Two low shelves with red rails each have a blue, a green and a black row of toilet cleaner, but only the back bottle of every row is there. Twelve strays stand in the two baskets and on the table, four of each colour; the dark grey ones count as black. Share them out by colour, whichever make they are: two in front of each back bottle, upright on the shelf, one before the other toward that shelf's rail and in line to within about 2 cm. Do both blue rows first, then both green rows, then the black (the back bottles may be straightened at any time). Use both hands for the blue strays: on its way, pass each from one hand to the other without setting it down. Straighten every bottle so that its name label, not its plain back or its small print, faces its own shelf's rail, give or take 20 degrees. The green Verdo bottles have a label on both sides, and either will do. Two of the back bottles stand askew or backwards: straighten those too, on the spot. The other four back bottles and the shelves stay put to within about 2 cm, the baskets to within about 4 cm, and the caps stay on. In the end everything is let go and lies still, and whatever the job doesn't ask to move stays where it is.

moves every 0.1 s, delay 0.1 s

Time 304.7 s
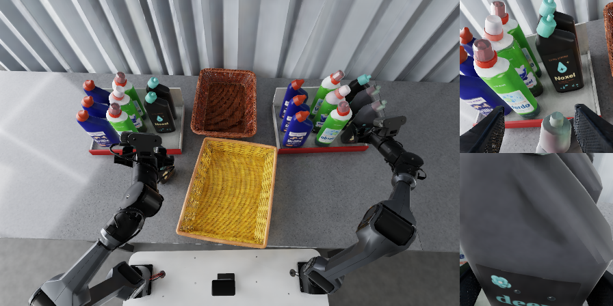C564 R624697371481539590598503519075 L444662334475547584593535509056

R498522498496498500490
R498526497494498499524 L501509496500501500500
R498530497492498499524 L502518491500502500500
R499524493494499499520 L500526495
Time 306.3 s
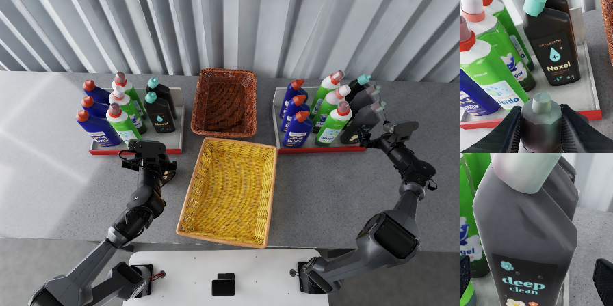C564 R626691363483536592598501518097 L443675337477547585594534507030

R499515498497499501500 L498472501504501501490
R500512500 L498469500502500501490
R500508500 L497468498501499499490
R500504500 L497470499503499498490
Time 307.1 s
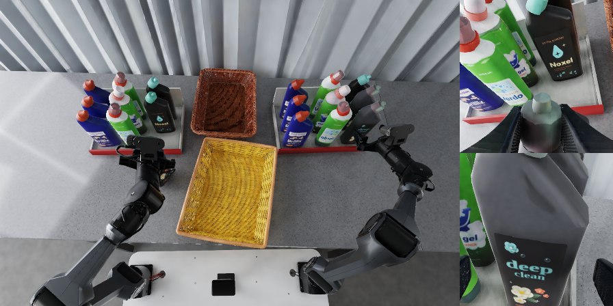C564 R626695362482539590598503519097 L443673336475551582593536506030

L500477501506501498490
L500480501506501499490
L499485500505501499490
L499490499503501500490
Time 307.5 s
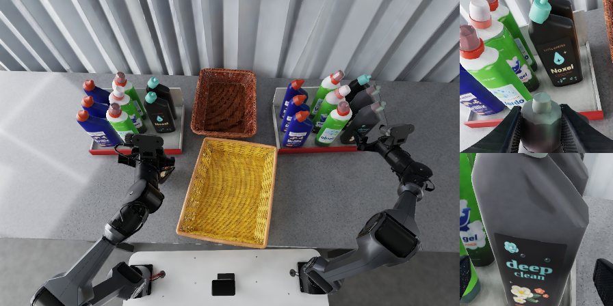C564 R626695362482539590598503519097 L443670337476549584593535507030

L500493500
L501496501
hold
hold
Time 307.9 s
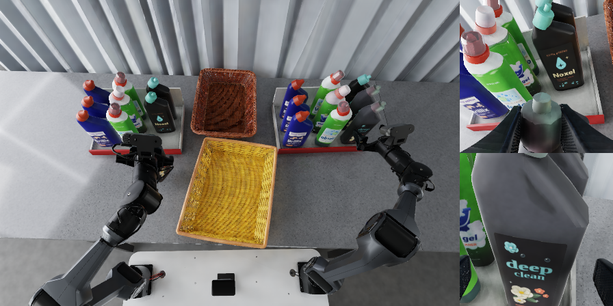C564 R626695362482539590598503519097 L442668337476548585594535507030

hold
R501499495 L503494507500505499490
R501498489 L505488513500510498490
R502496486 L507482519501514498490
R501491486 L511481522501517497490
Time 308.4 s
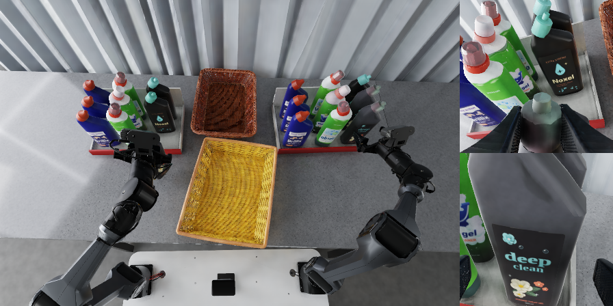C564 R627696360482540590598505518097 L442664340482547586594535501030

R499490491 L513480523502518497490
R498492495 L515480523503518496490
R497494498 L515478523505517495490
R497495498 L515475523507517494490
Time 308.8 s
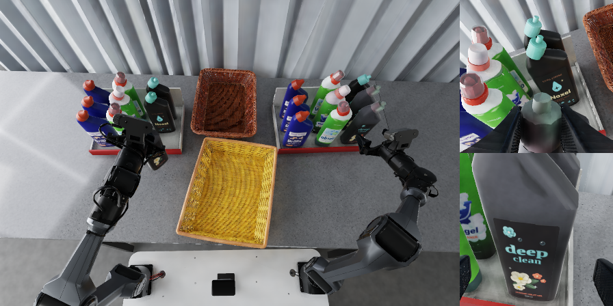C564 R627695358482539590598505518097 L441659346494548588592536487030

R497495498 L515473523508516493490
R497495498 L515471523509516492490
R498496499 L513475522508515493490
R499498499 L511479521508514494490
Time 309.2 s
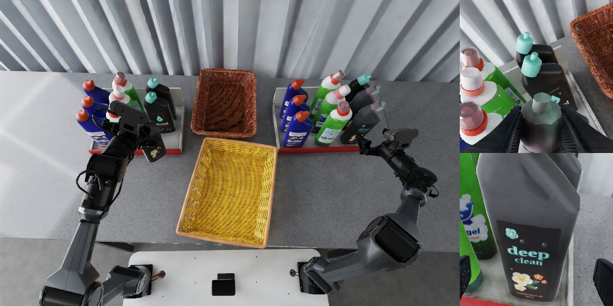C564 R627694358482539590598504518097 L440657353506549587589538473030

L510485521506514495490
L510489521505514495490
L511491518504513495490
L511493514503512494490
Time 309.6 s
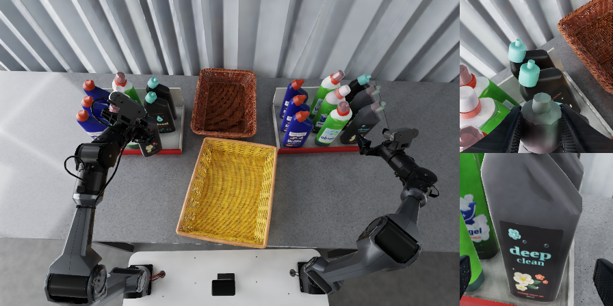C564 R627694357481539590598503519097 L439660359514552584581542460030

L513487509505508492490
L514481505506505489490
L515476503508503488490
L516474502508502487490
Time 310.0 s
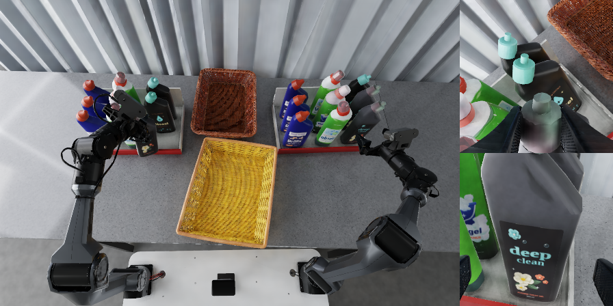C564 R627694357481539590598503519097 L438664360517556581577544453030

L516475501508501487490
L516475501508501486490
L515476501507501487490
L514479500506501488490
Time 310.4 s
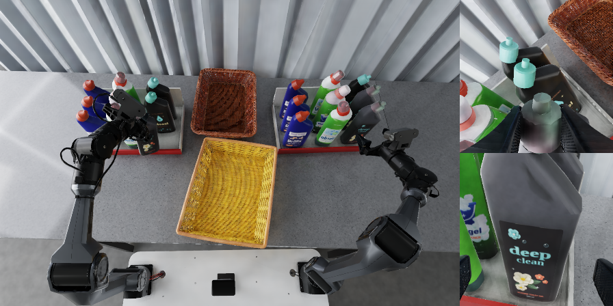C564 R627694357482539590598503519097 L439662361519552583578543455030

L511484499504501491490
L509490498502501493490
L507495499501501495490
L505499499500501497490
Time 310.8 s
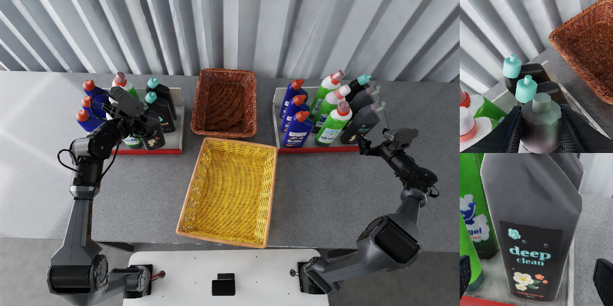C564 R627694357482539590598503519097 L441658361523548585580540456030

L503500500
hold
hold
hold
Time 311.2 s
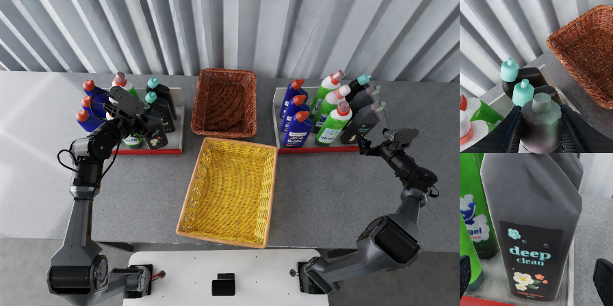C564 R627694357482539590598503519097 L442657361524547585581538456030

L501502504499504500490
L502501507499508499490
L504504510499514498490
L505509512498518497490
L506515511497521496490
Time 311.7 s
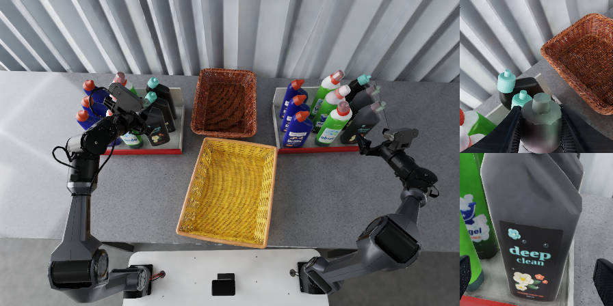C564 R627694357482539590598503519097 L443656363532545583577538449030

L509518509497523495490
L510519505497520494490
L511519502497518494490
L511519499496513494490
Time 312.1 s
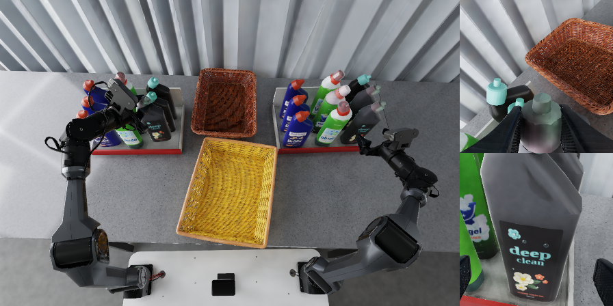C564 R627694357482539590598503519097 L442661368547544576568537436030

L511520497495509494490
L511518494495507494490
L511518492495506494490
L511516492495505494490
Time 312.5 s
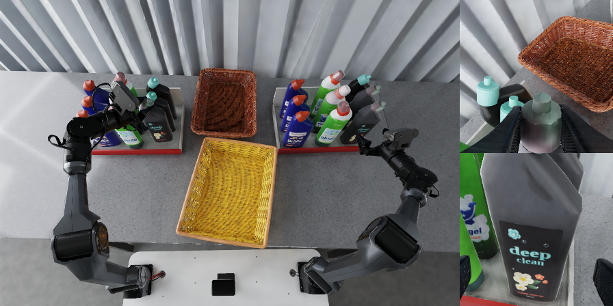C564 R627694357482539590598503519097 L442665370551545573564536433030

L510514491496505494490
L510510491496505493490
L512508490496506493490
L511513489494506494490
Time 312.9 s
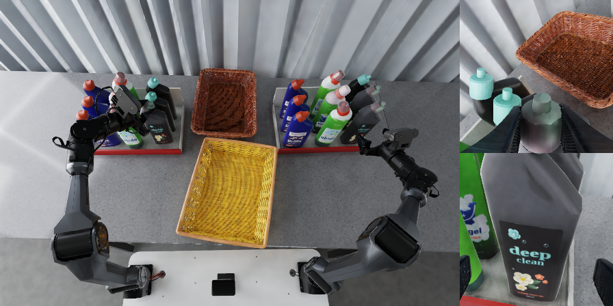C564 R627694357482539590598503519097 L442669371551545573565536433030

L511519488492507496490
L510524487490508497526
L510527487489508498526
R496498496497502500500 L506521477489509498522
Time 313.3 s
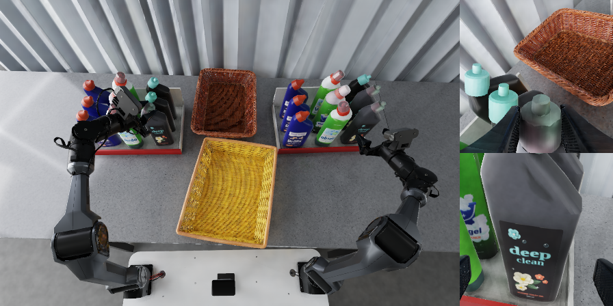C564 R627694357482539590598503519097 L442671371551545573565536433050

R492496491495503500500 L503520466488510498500
R485491484492506500500 L495515454486509498500
R480488480490509500500 L490513447484507496500
R475484478490511500500 L488515445481498495500
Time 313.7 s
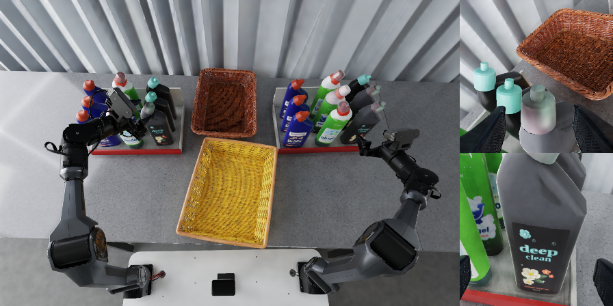C564 R622689353485544589599504515097 L437666364550546574564538433054

R473482478490512499500 L488519447477489493500
R474480479492512498500 L493523451476483491500
R476479480494512498500 L495526455476480490500
R478478482497513497500 L496529461479479489500
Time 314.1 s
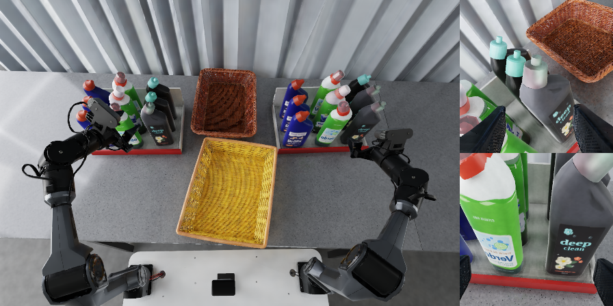C564 R609680344491552585600504507097 L431660349535551579579530446054

R479477485499513496500 L497531465480479489500
R480473488501512495500 L497532468482480489500
R482470490504511494500 L495532471483479489500
R481466492507509494500 L495525473487480489500
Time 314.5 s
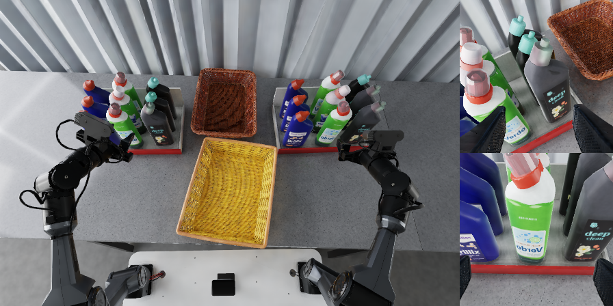C564 R597671337498555583600503500097 L429656338519551584592519467054

R480460494509508493500 L494518475491480489500
R476458492510506494500 L494512476495482489500
R472458489511504495500 L494510478497482488500
R473462488511502496500 L495511483498486489500
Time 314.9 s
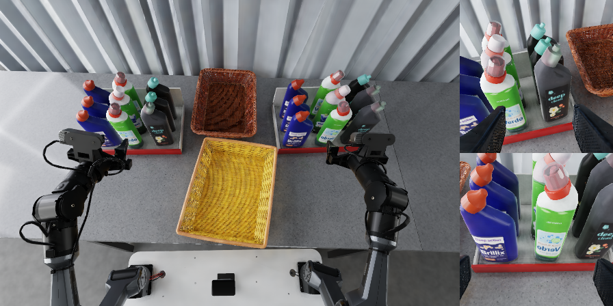C564 R586662331501553585600501498097 L429649329509544590598510485054

R475464490511501496500 L495512489498489491500
R483470495510501497500 L495523500493493495500
R489474499510501497500 L495533509489496499500
R498480507509502496500 L494541515486497502500
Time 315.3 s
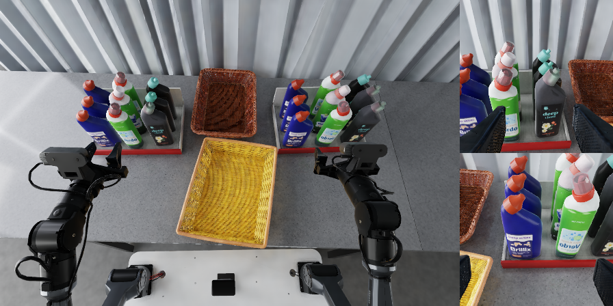C564 R574654321499550587600504499097 L429640321505531595600498496054

R503484514508502495500 L494542517485498503500
R506485519508502494500 L494542517485498503500
R507486521508501494500 L494542517485498503500
R507486522509501493500 L495536513487498503500
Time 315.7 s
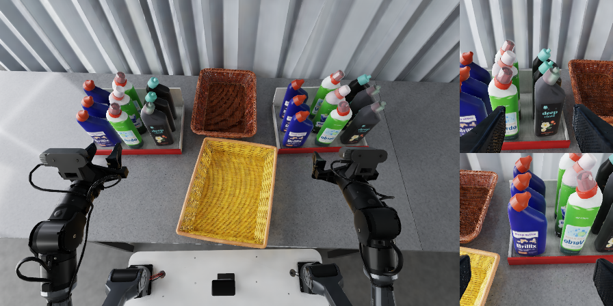C564 R572653319498550587600506499097 L428642321504534594600498497054

R507486522509501493500 L496528510490499502500
R506486521508501494500 L498516506494499501500
R504488518507501495500 L499506502
R502489513507500497500
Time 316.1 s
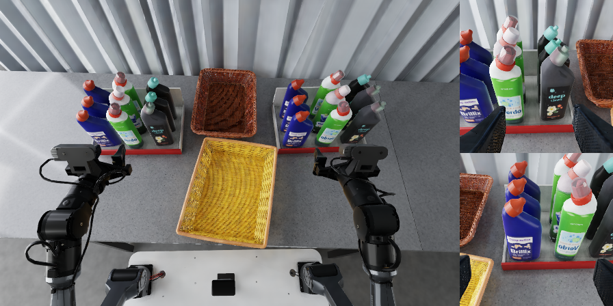C564 R574652322502548588600501497097 L427650325502543590600500498054

R500490508506500499500
R499492504504499500500 L500498499
R499497502 L500498499
L500498499
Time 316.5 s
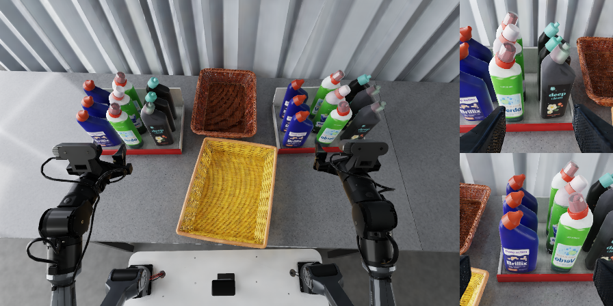C564 R574650324502544590600500498097 L427650325502543590600500498054

hold
hold
hold
hold
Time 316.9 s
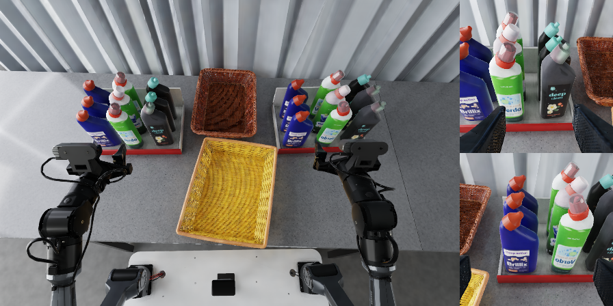C564 R574650324502543590600500498097 L427650325502543590600500498054

hold
hold
hold
hold
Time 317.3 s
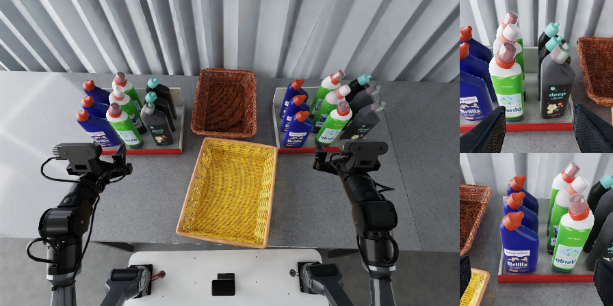C564 R574650324502543590600500498097 L427650325502543590600500498054

hold
hold
hold
hold
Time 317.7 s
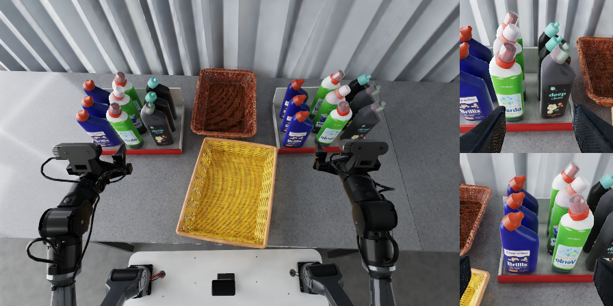C564 R574650324502543590600500498097 L427650325502543590600500498054

hold
hold
hold
hold
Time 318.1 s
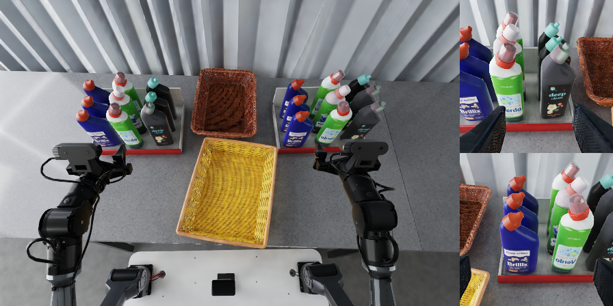C564 R574650324502543590600500498097 L427650325502543590600500498054

done
